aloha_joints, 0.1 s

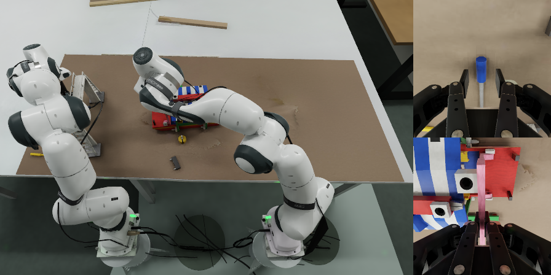R joints 47 36 5 -63 -17 106 -131, 511 183 193, 26 -3 -96, -11 99 -6, 9. L joints 10 28 19 -95 -4 109 23, 530 692 45, -23 -3 -97, 15 -99 0, 40. Camera -189 -7 1126, 46 -1 -89, 0 -100 2
[0.168, 0.484, 0.333, -1.666, -0.069, 1.900, 0.395, 0.46, 0.828, 0.634, 0.084, -1.106, -0.289, 1.847, -2.288, 0.10]

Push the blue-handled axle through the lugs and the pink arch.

[0.169, 0.484, 0.333, -1.692, -0.070, 1.926, 0.406, 0.46, 0.828, 0.634, 0.084, -1.106, -0.289, 1.847, -2.288, 0.00]
